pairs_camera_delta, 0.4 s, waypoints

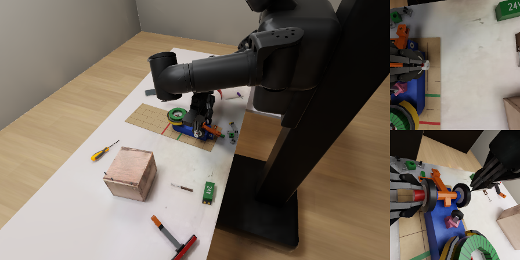R 70 -78 1134, 3 100 -9, -79 8 61, 23. L 11 -11 1005, -5 68 73, -91 -33 25, 6. Camera 851, 0 -68 -73

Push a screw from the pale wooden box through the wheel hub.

R: position x=+0 y=+0 z=+0 rotation rx=+0.1 ry=+0.1 rz=+0.0 grip=-23 | L: position x=+1 y=+4 z=+5 rotation rx=+0.1 ry=+0.0 rz=+0.0 grip=-6
